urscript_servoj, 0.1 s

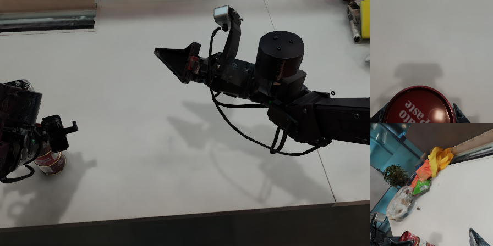R joints 30 91 47 41 -28 44, 364 7 215, 52 85 -6, 56 -39 -73, 87. L joints -21 62 40 -32 -24 -29, 285 266 102, 61 18 -77, 28 -96 0, 52. Camera -42 9 609, 56 -3 -83, -6 -100 0
servoj([0.5323, 1.5962, 0.8187, 0.7218, -0.4872, 0.7623]) # right
rq_move(2) # right
servoj([-0.3683, 1.0842, 0.6900, -0.5572, -0.4155, -0.5148]) # left
rq_move(105) # left

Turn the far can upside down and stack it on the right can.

rq_move(1) # right
servoj([-0.3681, 1.0831, 0.6846, -0.5507, -0.4212, -0.5116]) # left
rq_move(131) # left
